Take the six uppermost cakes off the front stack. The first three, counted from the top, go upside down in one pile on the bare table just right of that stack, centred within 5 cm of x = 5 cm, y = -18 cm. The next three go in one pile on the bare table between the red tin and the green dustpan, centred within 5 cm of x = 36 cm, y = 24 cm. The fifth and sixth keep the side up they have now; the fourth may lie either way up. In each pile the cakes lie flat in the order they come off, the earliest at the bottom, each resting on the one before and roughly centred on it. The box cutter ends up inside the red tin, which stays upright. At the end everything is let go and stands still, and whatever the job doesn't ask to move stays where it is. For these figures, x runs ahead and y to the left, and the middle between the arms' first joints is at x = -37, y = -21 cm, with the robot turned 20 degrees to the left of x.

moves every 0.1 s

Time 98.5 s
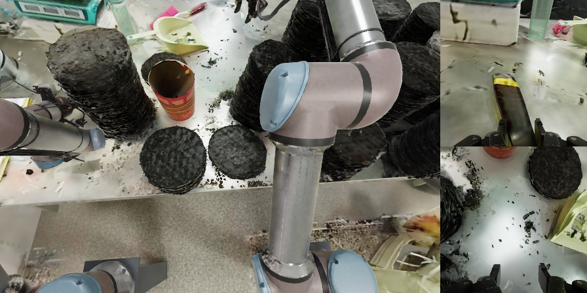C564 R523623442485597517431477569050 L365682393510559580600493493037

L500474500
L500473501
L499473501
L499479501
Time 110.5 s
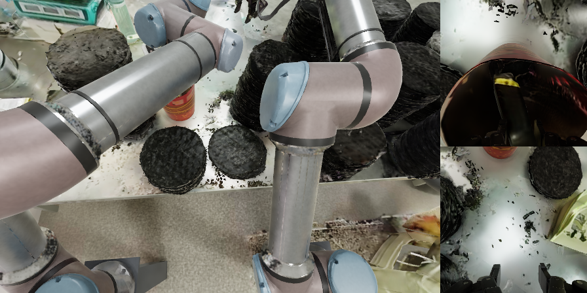C564 R523623442485597517431477569050 L458644381462592501496500400036

hold
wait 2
L500505500
L500511500
L500515500
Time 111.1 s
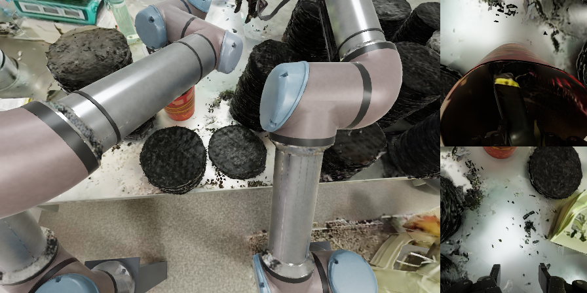C564 R523623442485597517431477569050 L458645381462592501496499400036

L500519500
L500521500
L500520500
L500515500
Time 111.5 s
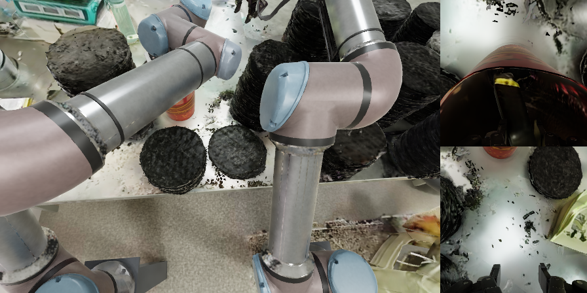C564 R523623442485597517431477569050 L458650381462593501496500400036

L500511500
L500508499500500500516
L500506499500500500516
L500505498499500500516
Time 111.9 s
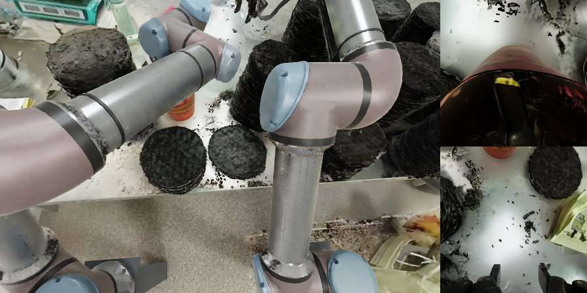C564 R523623442485597517431477569050 L458651381462593502496500400038

L500504498499500500516
L500502499500500500511
hold
hold
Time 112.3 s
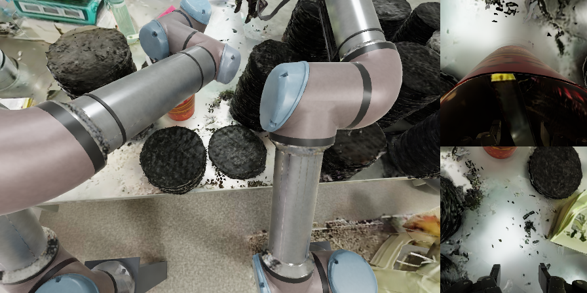C564 R523623442485597517431477569050 L458652381462593501496500400052

hold
hold
hold
hold
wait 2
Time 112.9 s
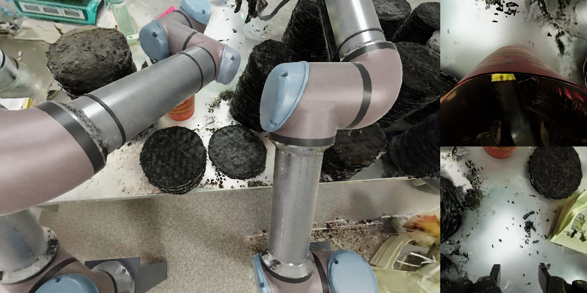C564 R523623442485597517431477569050 L458652381462593502496500400052

hold
L500494500
L500488500
L500483500
L500478500
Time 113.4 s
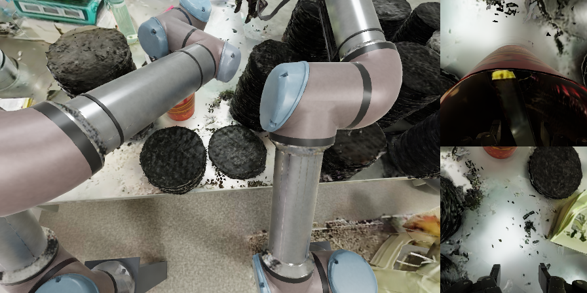C564 R523623442485597517431477569050 L458650381462593502496500400052

L500477500
L500476500
L500475500
L500475500
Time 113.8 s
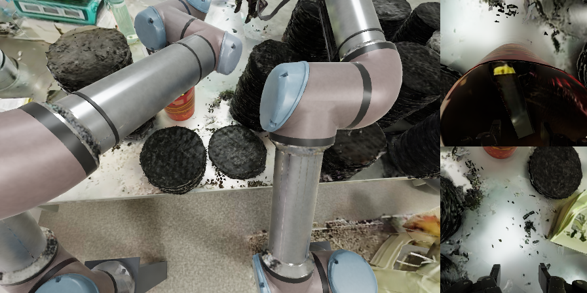C564 R523623442485597517431477569050 L458645381462593502496500400052

L500481500
L500487500
L500492500
L500496500
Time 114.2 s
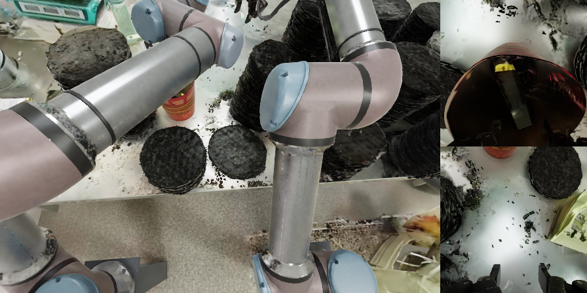C564 R523623442485597517431477569050 L458641381462593502496500400052

hold
hold
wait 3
L504482498
L512441488
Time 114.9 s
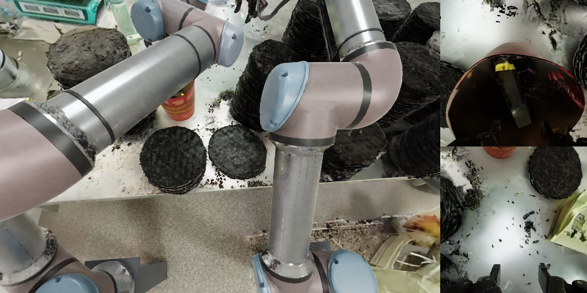C564 R523623442485597517431477569050 L458640381462593502496500400052

L516400476
L516389470
L511411474
L506440481
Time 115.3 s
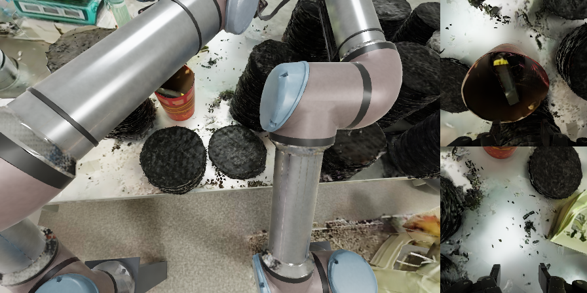C564 R523623442485597517431477569050 L462616375462593502496500400052

L503467489
L501484494
L501493497
L500497499
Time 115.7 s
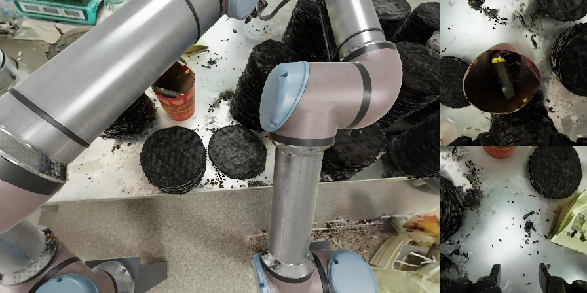C564 R523623442485597517431477569050 L462611374462593502496500400052

hold
hold
hold
hold
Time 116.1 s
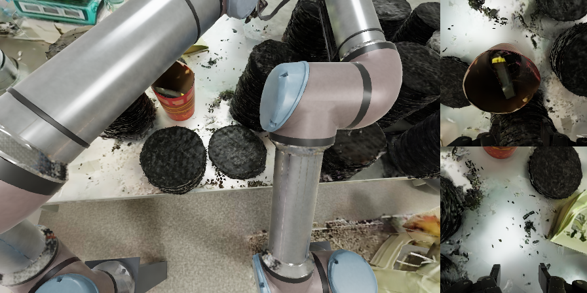C564 R523623442485597517431477569050 L462610373462593502496500400052

hold
hold
hold
hold
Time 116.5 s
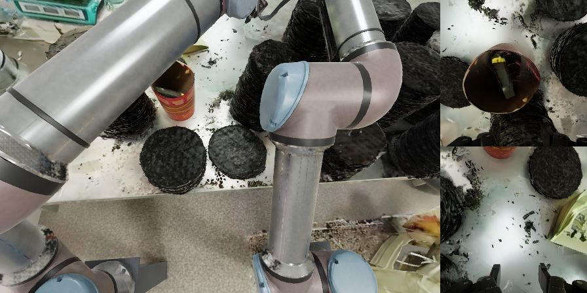C564 R523623442485597517431477569050 L462610373462593502496500400052

hold
hold
hold
hold
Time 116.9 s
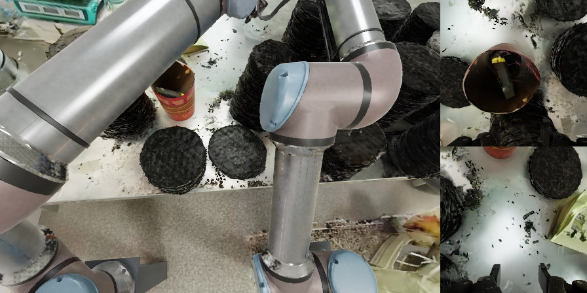C564 R523623442485597517431477569050 L462610373462593502496500400052

done
